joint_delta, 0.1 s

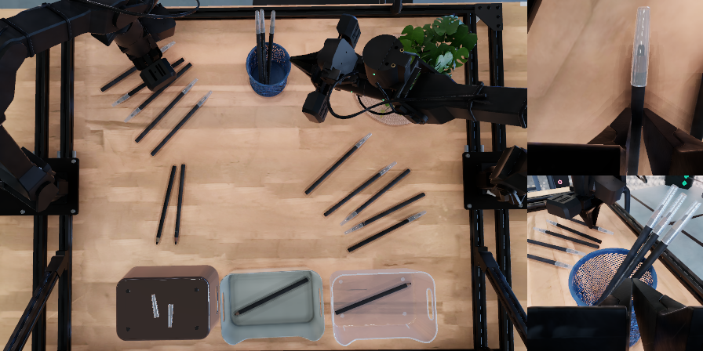R joints -30 98 43 32 -6 -3, 224 -48 132, 37 84 -39, 91 -41 0, 0. L joints 55 113 69 -46 0 22, 278 261 13, 0 1 -100, -84 -54 -1, 7. Camera -19 12 859, 4 1 -100, -2 -100 -1

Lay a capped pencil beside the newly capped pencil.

L498485503487504498493
